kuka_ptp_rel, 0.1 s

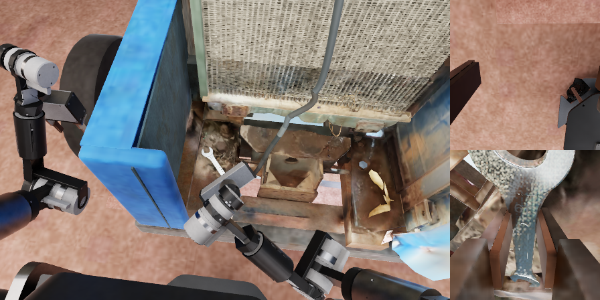R joints -70 116 31 -99 159 -109 10, 417 -6 -40, 51 10 -85, -60 75 -27, 15. L joints -128 -90 102 -110 -13 146 -20, 495 461 18, 2 0 -100, -3 -100 0, 74. Camera 61 -46 772, 48 6 -87, 11 -99 0

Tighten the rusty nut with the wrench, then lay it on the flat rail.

R: PTP_REL {A1 -0.30, A2 0.18, A3 0.42, A4 0.08, A5 -0.19, A6 0.22, A7 -0.41}
R: GRIP(0.0)
